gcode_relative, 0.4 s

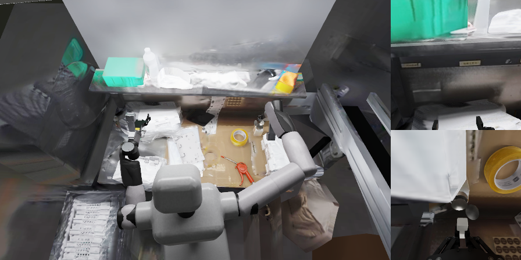R 517 -489 168, 34 -4 -94, 13 99 1, 8. L 575 225 257, 95 -13 -27, -14 -99 -2, 70. Camera -150 -37 1337, 48 -3 -88, -10 -99 -2

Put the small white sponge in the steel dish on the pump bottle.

T1 G91 G1 X0.1 Y0.2 Z-2.4 A0.1 B-0.1 C-1.8 S1.8
